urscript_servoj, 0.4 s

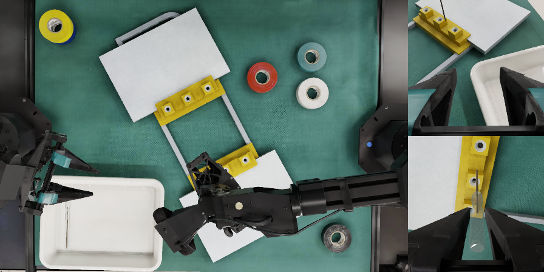R joints 9 21 -13 0 83 -28, -77 -23 175, 1 -2 -100, 80 61 0, 10. L joints -16 -62 77 -15 7 16, -75 230 196, -28 -88 -37, -95 31 -1, 40. Camera 33 20 884, -2 -2 -100, 2 -100 2
servoj([0.1644, 0.3613, -0.2305, -0.0059, 1.4453, -0.4822]) # right
rq_move(220) # right
servoj([-0.2776, -1.0747, 1.3387, -0.2665, 0.1223, 0.2872]) # left
rq_move(111) # left

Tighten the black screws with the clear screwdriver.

servoj([0.1782, 0.4410, -0.3790, 0.0006, 1.4972, -1.4502]) # right
rq_move(255) # right
rq_move(109) # left
